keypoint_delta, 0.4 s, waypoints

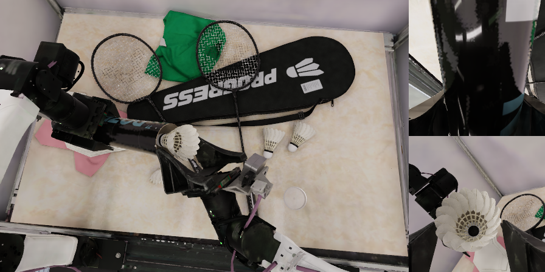R -47 475 107, -39 -34 86, 59 62 52, 76. L -225 598 165, 13 99 -4, 30 0 96, 62. Camera 776, -1 97 26, 100 1 0

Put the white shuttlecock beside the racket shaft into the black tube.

R500500499493497494496502502 L500500500487500462513500541
